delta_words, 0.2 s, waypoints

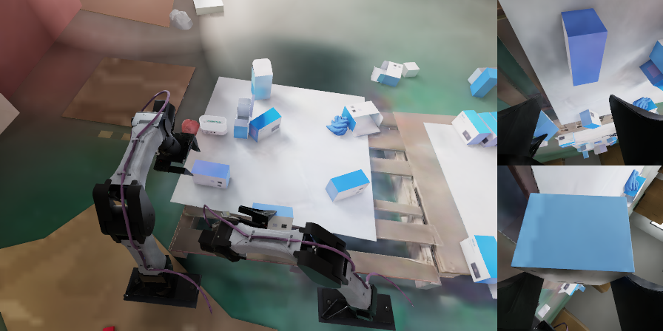R 86 824 316, 44 56 70, 7 -80 59, 79. L -175 752 503, 16 97 19, 19 -22 96, 86. Camera 1025, 2 84 55, 100 -2 0

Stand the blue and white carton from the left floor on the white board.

R right 12 down 3 away 24 tipaway 2 close 17 L right 0 open 1
